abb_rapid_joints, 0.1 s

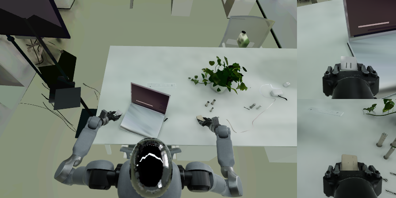R joints -71 45 34 84 20 -32 -35, 521 -442 44, 67 25 -70, 35 -94 0, 49. L joints 66 -42 -18 -93 -30 35 26, 545 268 65, 61 -42 -68, -57 -82 0, 50. Camera -95 12 1377, 52 0 -86, 2 -100 1
T_ROB_R: MoveAbsJ [-70.8,45.1,34.0,83.5,20.1,-32.0,-35.5], vmax, fine, tool0;
T_ROB_R: g_MoveTo 49.5;
T_ROB_L: MoveAbsJ [66.3,-41.7,-17.6,-93.2,-29.6,34.7,26.0], vmax, fine, tool0;
T_ROB_L: g_MoveTo 50.3;

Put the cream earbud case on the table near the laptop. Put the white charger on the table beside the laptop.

T_ROB_R: MoveAbsJ [-69.3,52.3,37.3,86.0,20.6,-40.3,-23.5], vmax, fine, tool0;
T_ROB_R: g_MoveTo 7.3;
T_ROB_L: MoveAbsJ [66.3,-47.0,-14.8,-101.3,-28.7,41.1,18.7], vmax, fine, tool0;
T_ROB_L: g_MoveTo 7.7;
